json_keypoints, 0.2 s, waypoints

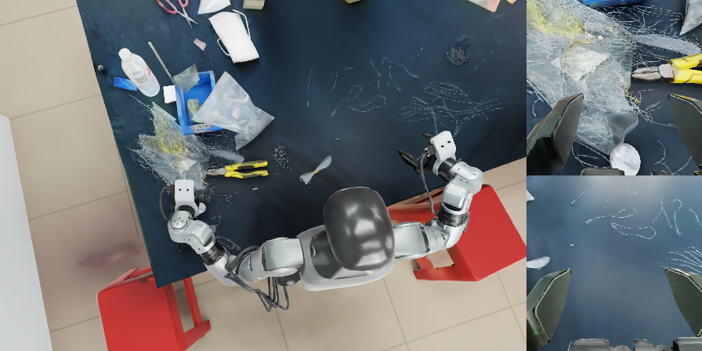R 243 -268 176, 72 35 -60, 41 -91 -3, 82. L 211 359 83, 72 -15 -68, -18 -98 3, 72. Camera 63 186 1041, 16 -3 -99, -12 -99 1
{"right": {"points": [156.2, -309.8, 248.1, 222.3, -221.9, 178.1, 263.8, -314.9, 174.7]}, "left": {"points": [124.5, 377.6, 164.9, 202.6, 313.8, 85.0, 219.0, 404.7, 81.9]}}

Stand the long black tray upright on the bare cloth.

{"left": {"points": [78.6, 392.1, 151.2, 159.1, 333.8, 69.8, 171.4, 424.7, 68.6]}}
